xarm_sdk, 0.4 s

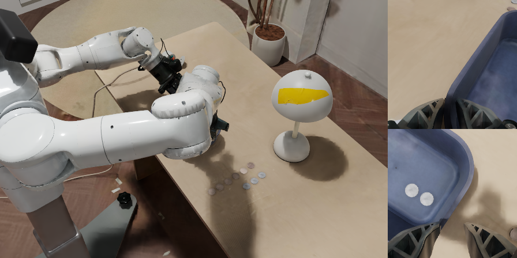R 483 -93 89, 16 11 -98, 57 -82 0, 32. L 560 130 47, 38 -60 -71, -83 -56 4, 11. Camera -43 -792 1086, 38 55 -74, 82 -57 0
right.set_servo_cartesian([483.1, -92.8, 89.1, -179.9, -11.4, 34.4])
right.set_gripper_position(319)
left.set_servo_cartesian([560.1, 129.7, 47.1, 177.0, -45.0, -53.7])
left.set_gripper_position(107)

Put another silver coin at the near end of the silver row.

right.set_servo_cartesian([475.9, -35.5, 70.3, -180.3, -9.5, 38.1])
right.set_gripper_position(312)
left.set_servo_cartesian([560.1, 129.6, 47.1, 177.0, -44.9, -53.7])
left.set_gripper_position(33)
